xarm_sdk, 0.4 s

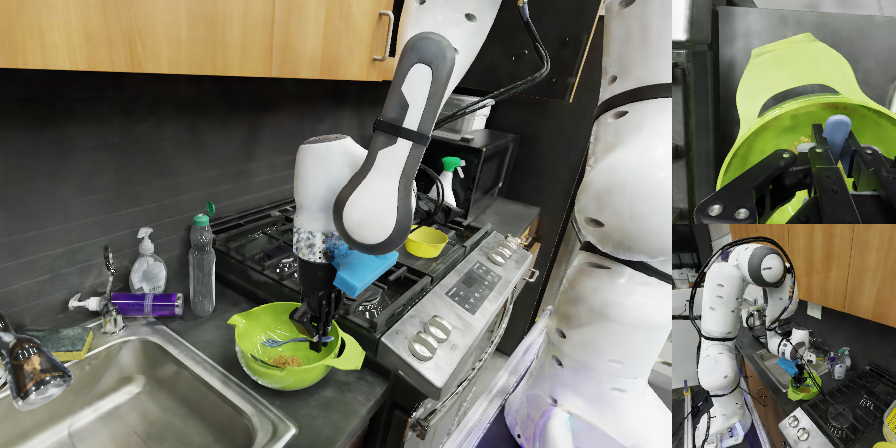R 359 80 69, -8 -1 -100, -10 100 0, 15. Camera 17 528 522, 55 -74 -38, -77 -63 11
arm.set_servo_cartesian([358.8, 79.8, 68.7, -179.7, -4.7, -174.4])
arm.set_gripper_position(147)

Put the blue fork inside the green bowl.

arm.set_servo_cartesian([360.4, 82.8, 55.9, -180.2, -3.5, -174.8])
arm.set_gripper_position(4)
